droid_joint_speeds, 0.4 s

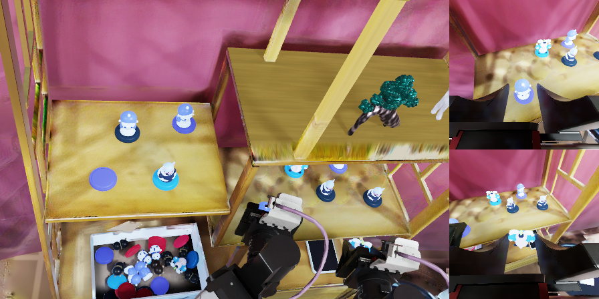R joints -24 33 59 -31 -9 -1, 221 -301 380, 96 -26 -9, -26 -97 0, 48. L joints -61 92 81 3 -42 -5, 325 -137 347, 94 -33 -10, -33 -94 0, 55. Camera -93 195 1158, 55 -26 -79, -15 -96 22

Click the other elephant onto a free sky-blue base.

[0.00, 0.00, 0.00, 0.00, 0.00, 0.00, 0.78, -0.38, -0.53, -0.60, 0.32, -0.45, 0.25, 0.36]
